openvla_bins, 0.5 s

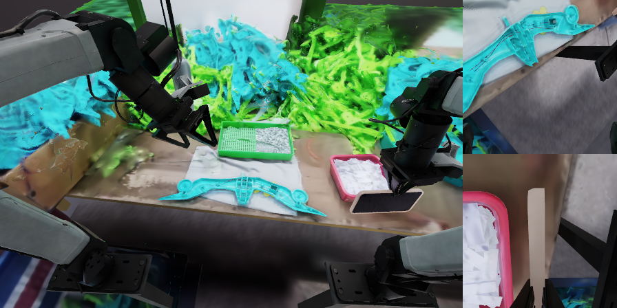R 387 84 499, 14 79 60, 5 60 -80, 9. L -74 -28 459, 57 61 55, 69 0 -72, 97. Camera 553, -1 -64 -76

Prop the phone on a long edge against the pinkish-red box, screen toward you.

129 133 145 122 129 128 0 128 128 128 128 128 128 255
